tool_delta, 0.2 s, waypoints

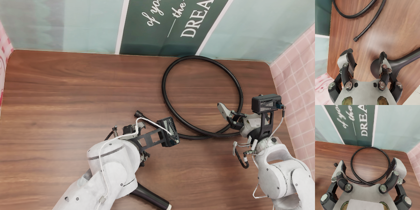R 402 656 344, -25 25 94, 97 -1 26, 120. L 143 751 230, 38 78 49, 42 32 -85, 71. Camera 871, 23 89 41, 97 -25 0

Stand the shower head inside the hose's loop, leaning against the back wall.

L518538520480487528499
